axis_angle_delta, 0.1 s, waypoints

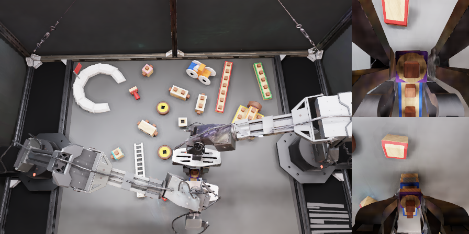R -62 -59 55, -30 1 -95, -6 -100 0, 30. L -95 -56 14, 21 -1 -98, -5 -100 0, 31. Camera -146 0 925, 31 0 -95, -3 -100 -1

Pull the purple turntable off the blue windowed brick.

right position: 0.6 0.2 -1.0; rotation: 0.22 0.78 -0.59 1.6; gripper: 5.2
left position: 0.3 -0.3 1.3; rotation: -0.75 0.64 0.16 1.8; gripper: 5.1
